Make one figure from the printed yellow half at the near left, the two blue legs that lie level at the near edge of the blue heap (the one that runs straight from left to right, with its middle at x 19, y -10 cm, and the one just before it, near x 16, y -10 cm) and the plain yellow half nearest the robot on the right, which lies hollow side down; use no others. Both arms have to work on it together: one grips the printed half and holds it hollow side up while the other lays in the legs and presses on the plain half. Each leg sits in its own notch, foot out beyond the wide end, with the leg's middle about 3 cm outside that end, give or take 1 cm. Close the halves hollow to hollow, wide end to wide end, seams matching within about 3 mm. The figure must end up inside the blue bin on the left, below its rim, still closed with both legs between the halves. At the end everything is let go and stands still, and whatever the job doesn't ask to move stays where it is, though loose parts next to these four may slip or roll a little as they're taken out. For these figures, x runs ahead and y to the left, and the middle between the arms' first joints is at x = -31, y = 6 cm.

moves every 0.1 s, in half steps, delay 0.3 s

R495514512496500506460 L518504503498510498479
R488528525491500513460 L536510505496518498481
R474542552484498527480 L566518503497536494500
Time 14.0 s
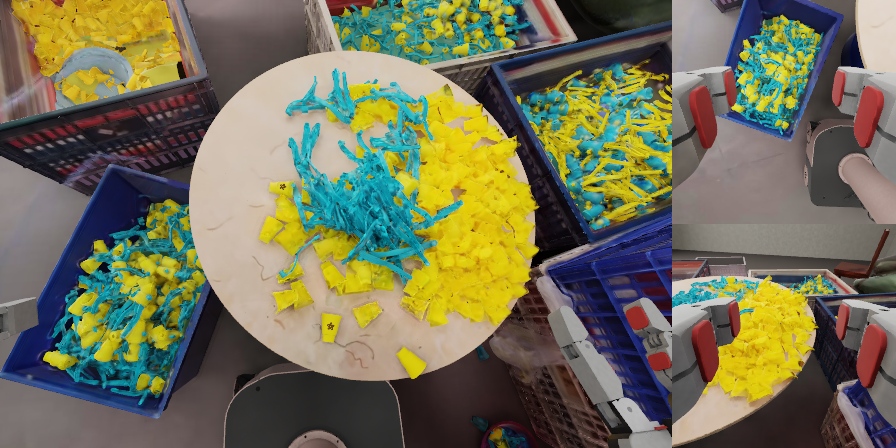C573 R609615255493534594600498508104e600556107 L396610251495596527600502509104e403564195

R466558577475498536486 L596524504497552492500
R452548598468498542500 L607528495497556490500
R441540610464498547500 L610528485499558488500
R432516599460502545500e663508708 L610528483501556488500e523516486
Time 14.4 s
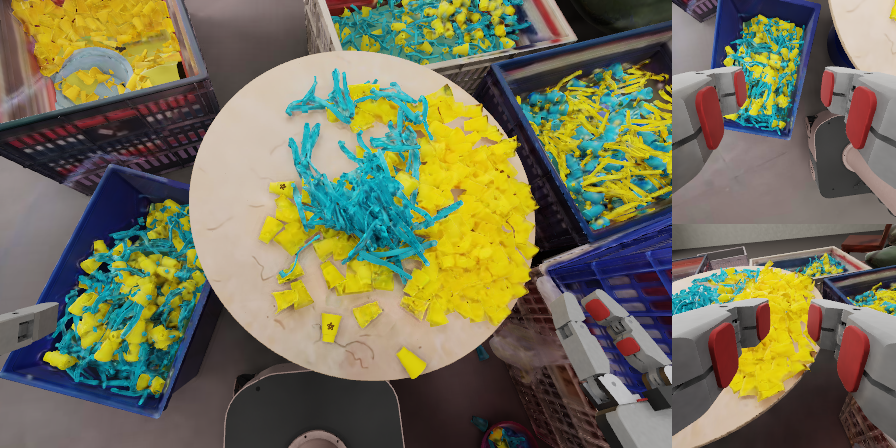C573 R606627264486546588598518506051e618563119 L410613252507596525598498482085e404565194

R433496585459506541500e623476711 L610530485503556488500e521514486
R431498561459516539500 L613530489507558487500
R428502544457530539500 L609530491509556487500
R418510521457542537500 L609530491511554485500
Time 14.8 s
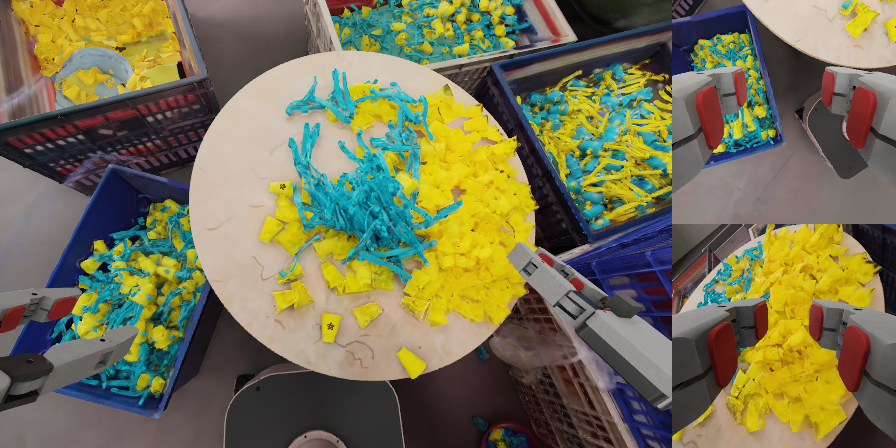C573 R592632284469563571585552490049e646570153 L435619250526595520580491440085e407568191

R417516505457552535500 L609530493513556485500
R411512481459558533500 L607532493515554483500
R411504465459564529500 L607530493518552481500
R411504457462566527500 L607530491520550482500
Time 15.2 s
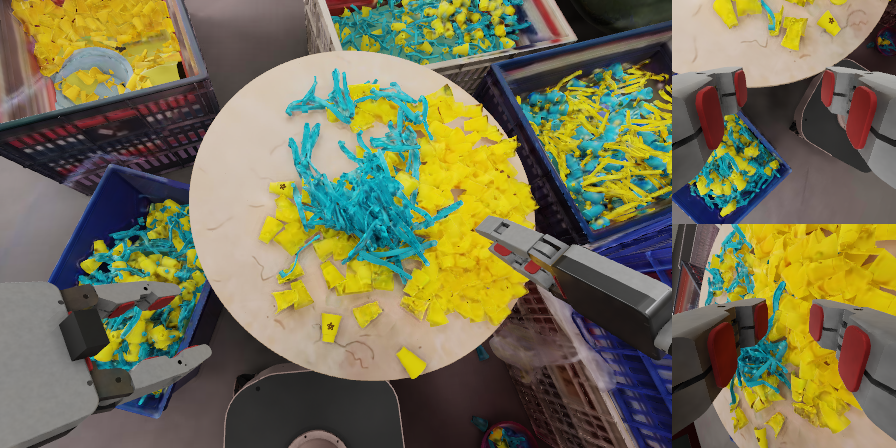C573 R578638288471578556557561445050e638574179 L460625248544589513544491411085e407570188

R415502455464566523500 L609530493522550482500
R415508459466570521500 L601540494521542484500
R416512467468572517500e356470520 L593548496519536484500
R426512474473560514500 L571566494511522491500
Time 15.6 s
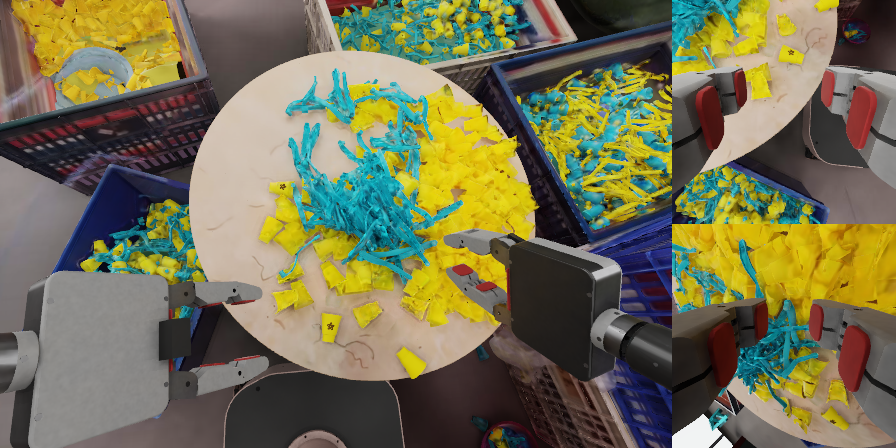C573 R562641277481589542506544410050e608579189 L485632247561579505504504400085e408571187

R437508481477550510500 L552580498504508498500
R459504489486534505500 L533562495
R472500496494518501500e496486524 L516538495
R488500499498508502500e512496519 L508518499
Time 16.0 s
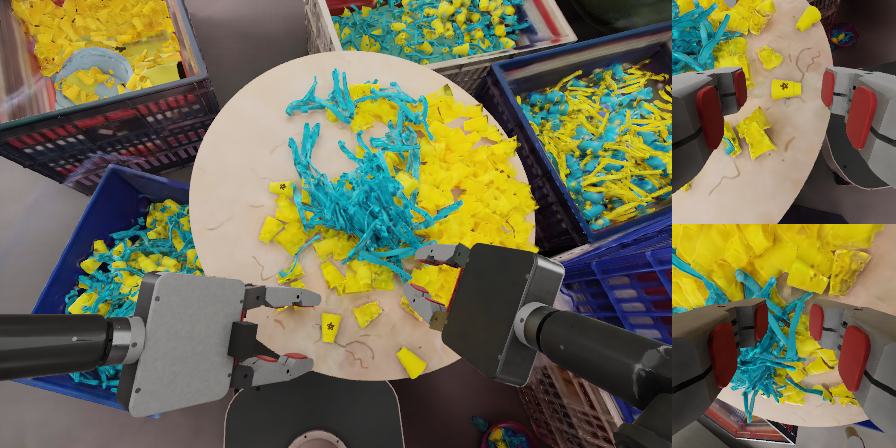C573 R548645271490595528457521412050e585574193 L502645247568573502487515402085e412571188

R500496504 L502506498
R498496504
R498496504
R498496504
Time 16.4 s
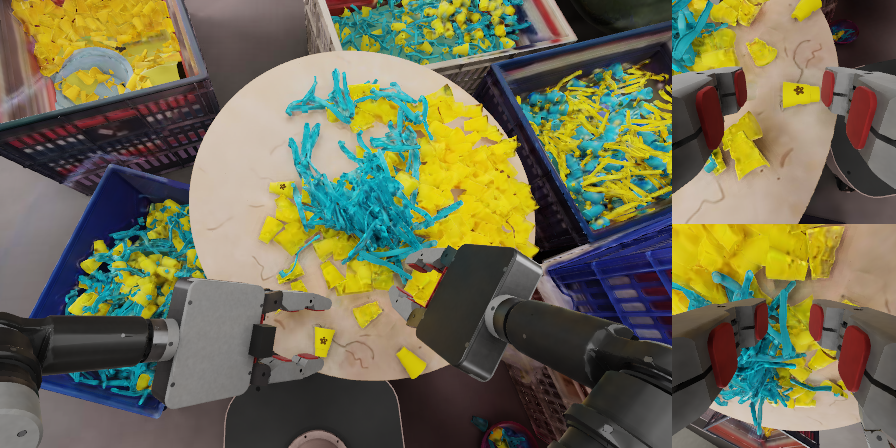C573 R544645270491596526450518415050e581571196 L504649246568574501487514402085e414571188

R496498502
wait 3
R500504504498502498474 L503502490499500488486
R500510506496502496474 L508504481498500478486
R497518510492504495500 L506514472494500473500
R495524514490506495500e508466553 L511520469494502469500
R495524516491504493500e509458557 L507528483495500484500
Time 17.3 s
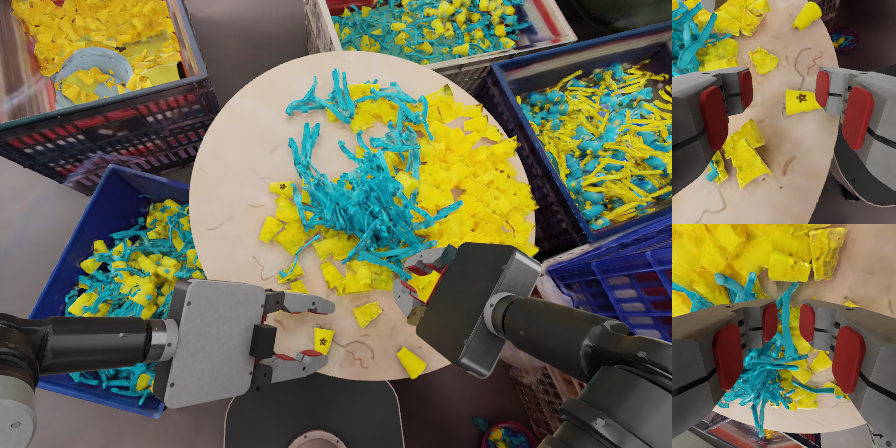C573 R545646271493596525450519415023e581569199 L505649244574568501487515402070e413571188

R504524518491504491500 L506530499
R501516512493504493500 L508520501
R498508506 L506512500
R498502504e509488517 L502506500
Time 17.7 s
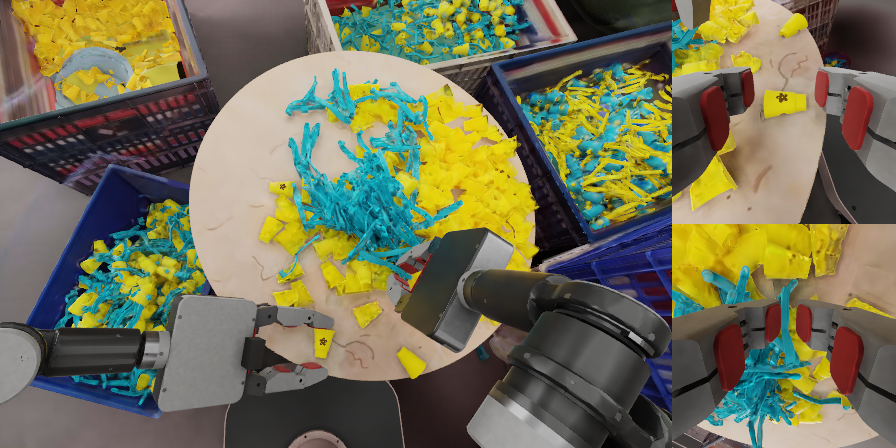C573 R544652274498598518447514416023e581563207 L506656240582558498488514402070e411570189

Re511492513
R504500502
hold
hold
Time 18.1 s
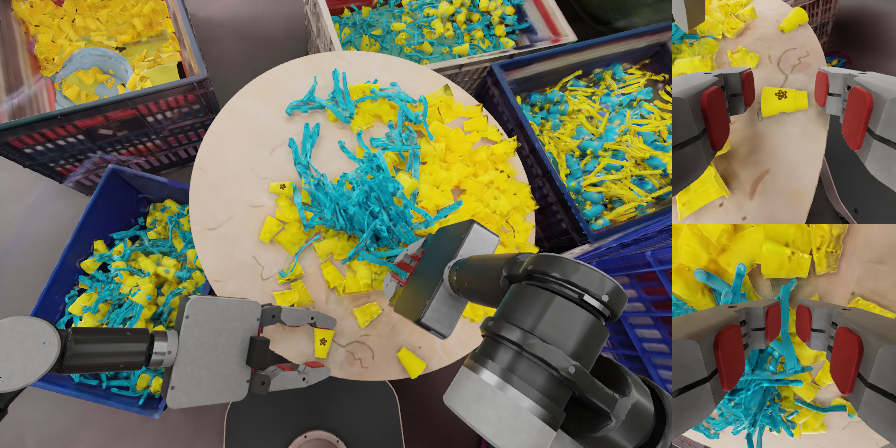C573 R543653274499599515447513416023e580558211 L507657240582558498488514402070e412568191

hold
L500502500
L500504500
L502504500
Le503486514
L500504500e503484516
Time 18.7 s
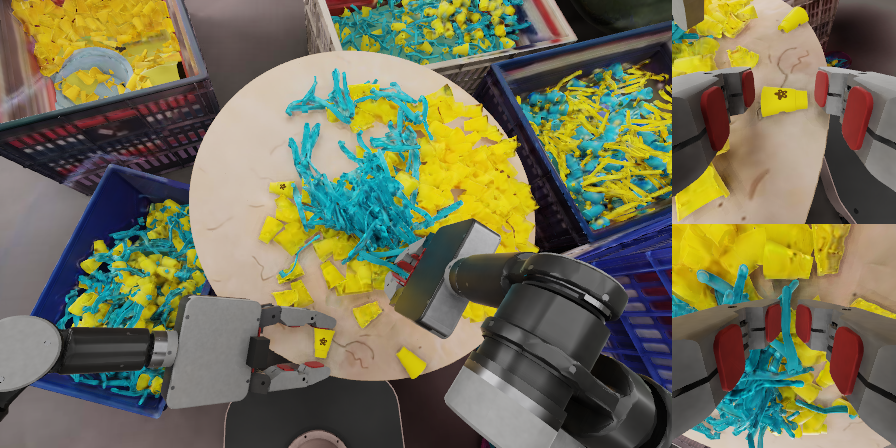C573 R543653274499599516447513416023e581558211 L507658240582558498488514402070e413567192

L500506500e506480521
L502504500e508476523
Le508478523
L500500500
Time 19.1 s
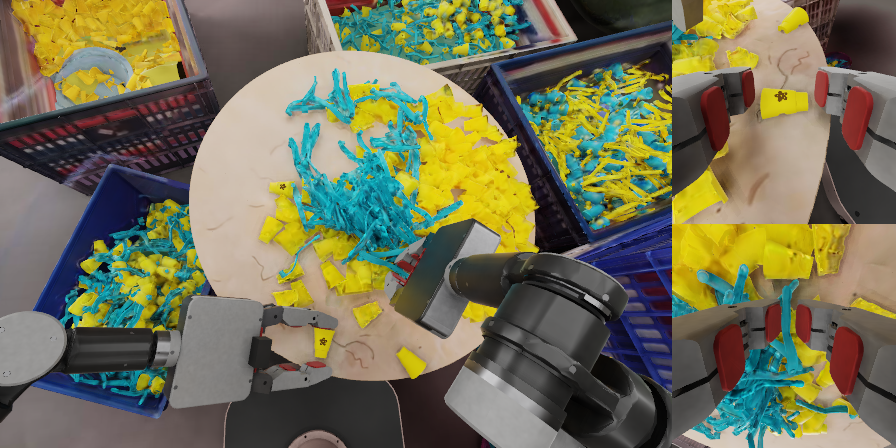C573 R543653274499599516447513416023e581558211 L508658240582557498488514402070e413566193

hold
hold
hold
hold
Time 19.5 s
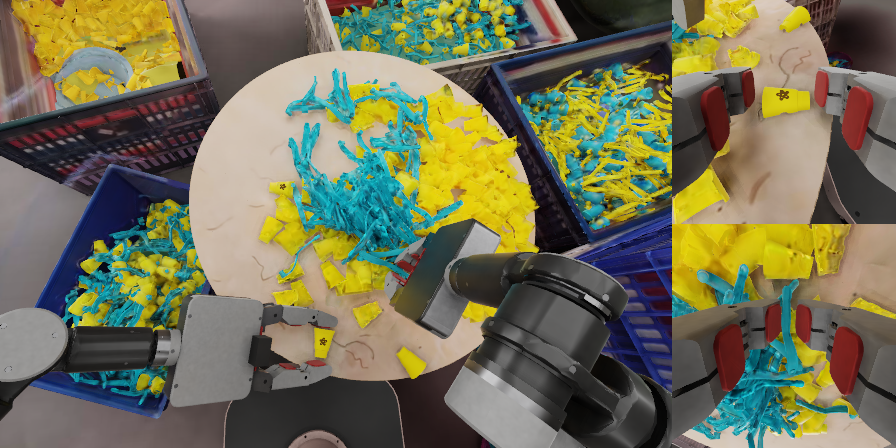C573 R543653274499599516447513416023e581558211 L508658240582557499488514402070e413566194

L500500500500500500483
L500502500500500498483
Le508474527
L500502502e506476523
Le506480519
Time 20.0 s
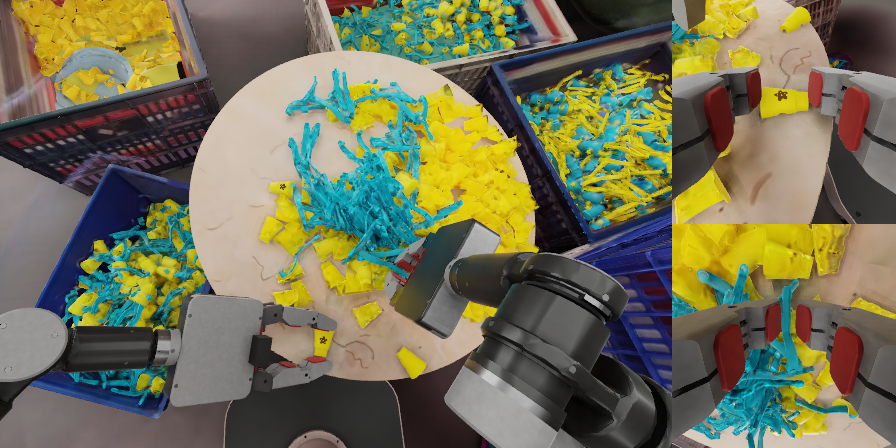C573 R543653274499599516447513416023e581558211 L508659240582557498488514402049e413565194

Le507482517
Le503486512
Le501488512
hold
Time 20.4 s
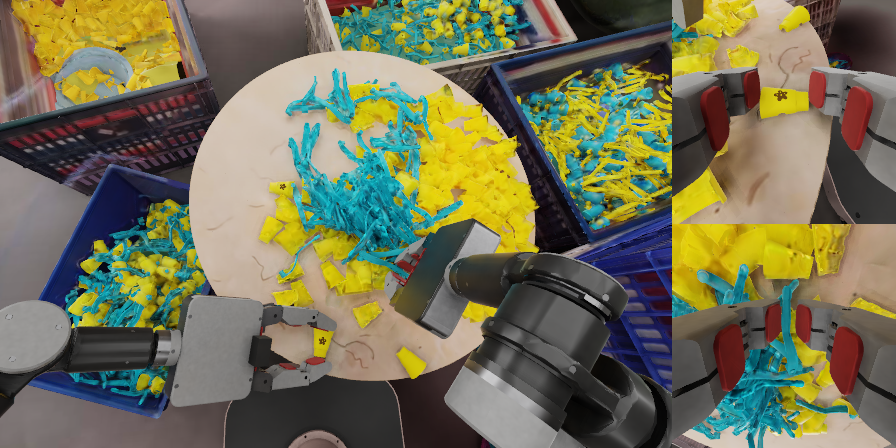C573 R543653274499599516447513416023e581558211 L508659240582557498488514402052e413564196

hold
hold
hold
hold
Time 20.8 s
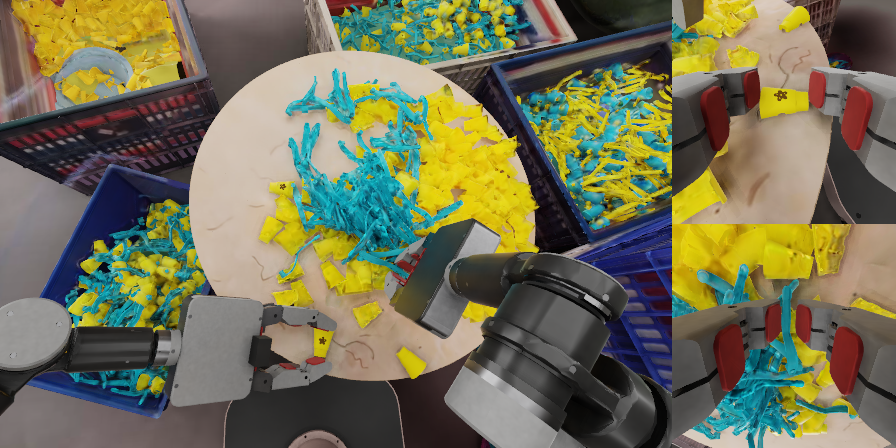C573 R543653274499599516447513416023e581558211 L508659240582557498488514402052e414563196

hold
R502502500
R502504502
R500504502
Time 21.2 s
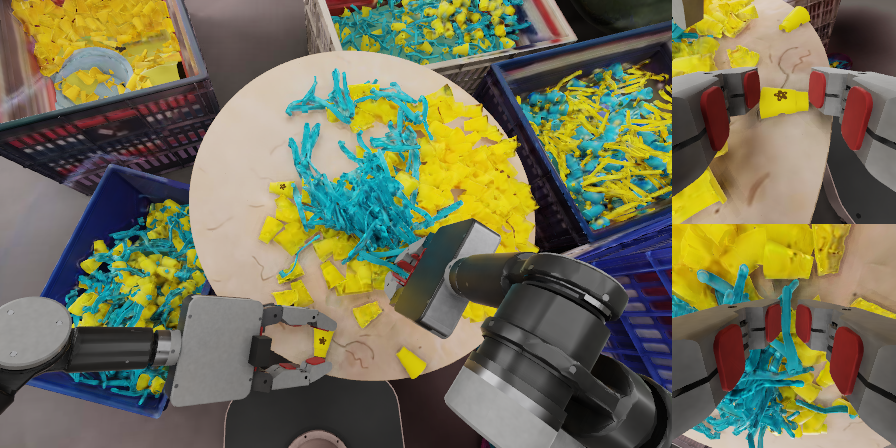C573 R543653274499599516447513416023e581558211 L508659240582557498488514402052e414563196

R500504502498502500500e513492513
R502504502e517492515
R506502504 Le501492508
R502504502 Le501492508
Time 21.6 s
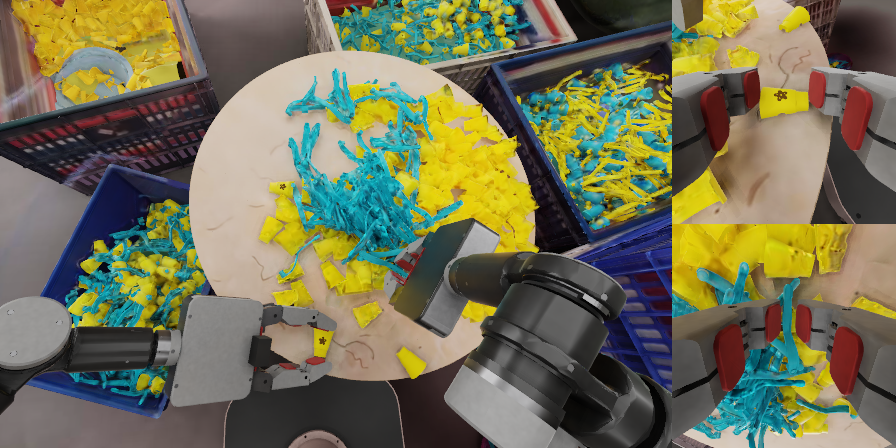C573 R542654274499599515446512416023e581558212 L508659240582557498488514402052e414563197

R500506502 Le501490508
R500504500e516502505 Le501490510
R502504500e517502507 Le501490510
R506506502 Le501490510
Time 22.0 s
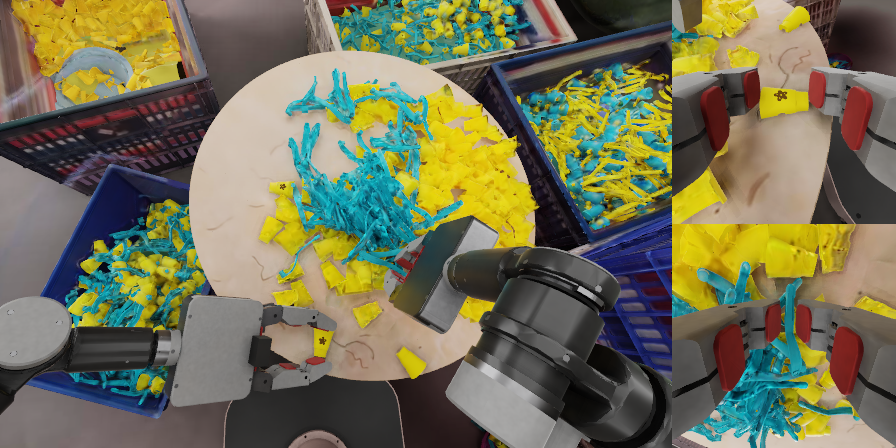C573 R543654275499599515446513417023e583557214 L508659240582557498488514402052e414563197

R502504502 Le501490510
R500504500 Le501490510
R500506502 Le501490510
R500506502e512502505 Le501488510
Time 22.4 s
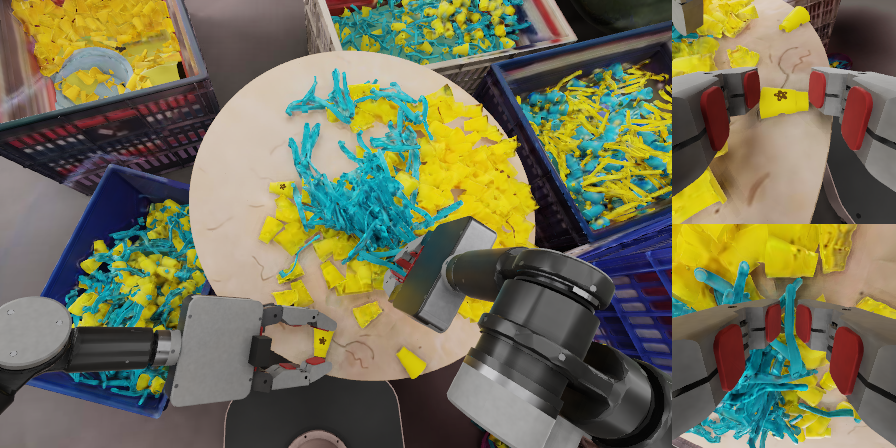C573 R543655275499599515446513416023e584556215 L508659240582557498488514402052e414563197

R500504500e514502505 Le501488510
R504504502 Le501488512
R502504500 Le501488512
R500504500 Le499488512
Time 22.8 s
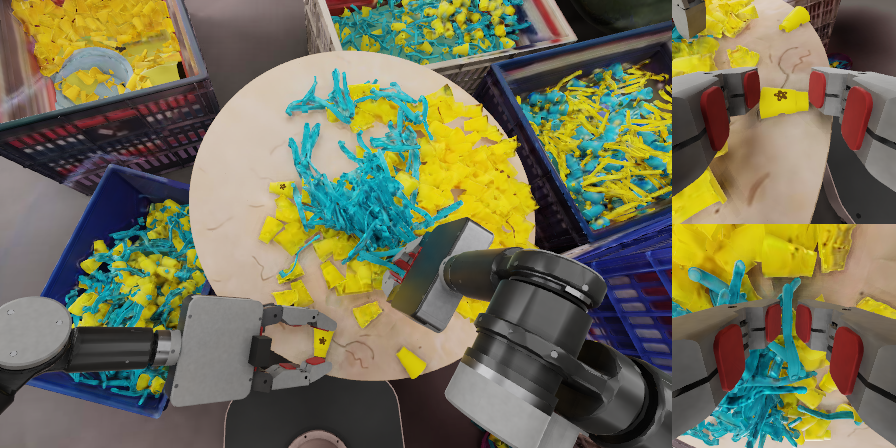C573 R543656275500599515446513416023e584556215 L508659240582557498488514402052e414563197

R500506502 Le499488512
R502504500 Le499488512
R500502500 Le499488512
Le499488512
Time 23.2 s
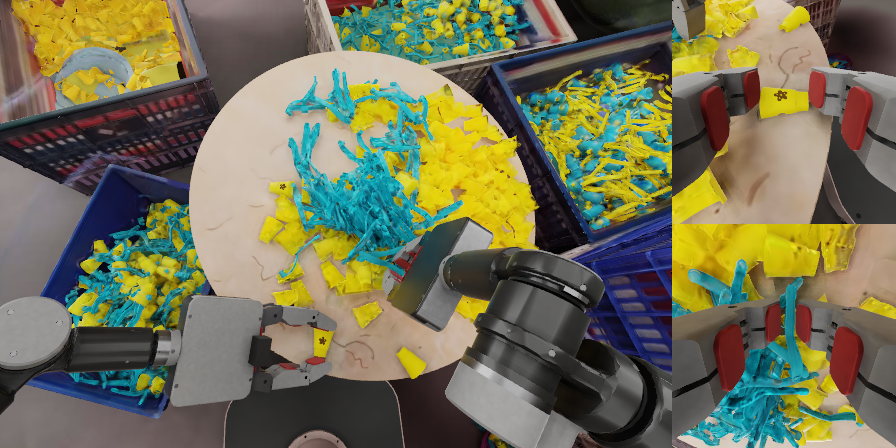C573 R543657276500599515446513417023e585555216 L508659240582557498488514402052e414563197

Le499488512
Le499488512
Le499488512
R500500500502500502495 L500498500
